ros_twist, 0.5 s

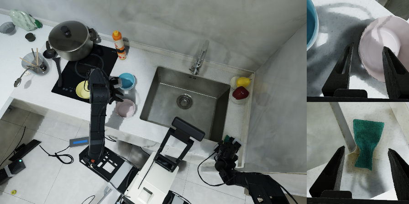R 340 -239 69, 70 -11 -70, -17 -99 -1, 56. L 273 388 80, 33 -58 -75, -70 -68 22, 36. Camera 36 23 1006, 31 19 -93, 53 -85 0

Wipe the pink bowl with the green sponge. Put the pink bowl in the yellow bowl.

right_twist: {linear: {x: 0.014, y: -0.002, z: -0.068}, angular: {x: 0.00, y: 0.01, z: -0.13}}
right_gripper: {position: 0.051}
left_twist: {linear: {x: 0.003, y: -0.011, z: -0.056}, angular: {x: 0.00, y: 0.00, z: 0.00}}
left_gripper: {position: 0.036}
